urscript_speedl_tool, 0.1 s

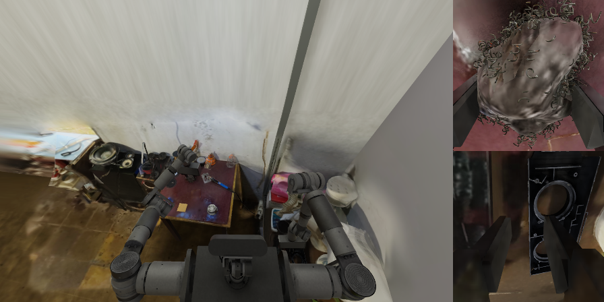R 379 1339 316, 17 97 -16, 98 -18 -5, 21. L -265 1099 709, 1 100 0, 99 0 -17, 47. Camera 1470, -2 76 65, 100 2 0

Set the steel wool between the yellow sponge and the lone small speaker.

speedl(in_tool([0.000, 0.000, 0.000, 0.00, 0.00, 0.00]), a=5) # right
rq_move(185) # right
speedl(in_tool([-0.023, 0.004, -0.095, 0.00, 0.00, 0.04]), a=5) # left
rq_move(160) # left
